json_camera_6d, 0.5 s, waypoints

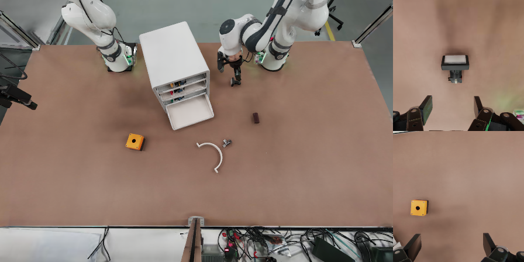R -575 -81 546, 3 40 92, -100 -7 6, 85. L 262 -346 1011, 36 29 89, 2 -95 30, 60. Camera 938, -2 -33 -94
{"right": {"position": [-0.575, -0.081, 0.546], "rotation": [-0.093, 0.914, -0.396, -0.995, -0.074, 0.063], "gripper": 0.085}, "left": {"position": [0.262, -0.346, 1.011], "rotation": [-0.934, 0.093, 0.346, 0.018, -0.952, 0.305], "gripper": 0.060}}

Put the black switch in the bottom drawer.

{"right": {"position": [-0.575, -0.081, 0.546], "rotation": [-0.093, 0.914, -0.396, -0.995, -0.074, 0.063], "gripper": 0.085}, "left": {"position": [0.273, -0.323, 1.082], "rotation": [-0.933, 0.124, 0.337, -0.006, -0.944, 0.330], "gripper": 0.060}}
